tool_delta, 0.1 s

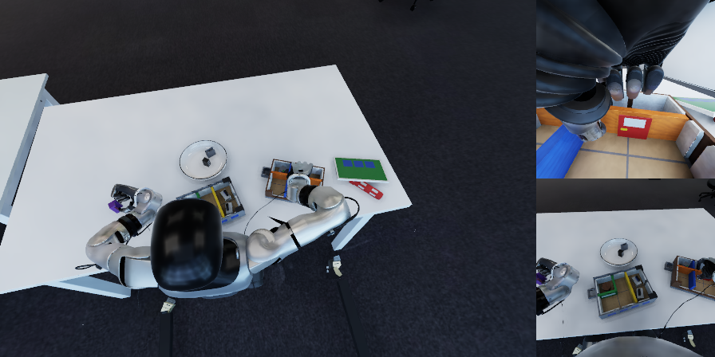R 95 791 462, -1 99 11, -18 11 -98, 28, tips -12 -77 134, -12 -117 132, 0 -81 80, 14 -82 76, 29 -85 72. L -506 792 346, -68 52 -51, -58 3 81, 20, tips -6 76 133, -9 109 131, 0 80 80, 14 84 74, 31 84 74. Camera 831, 0 87 50, 100 0 0

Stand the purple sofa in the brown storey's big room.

R500500500500500500503t500500500i500500500m500500500 L494488475498491509480m500500500r500500500
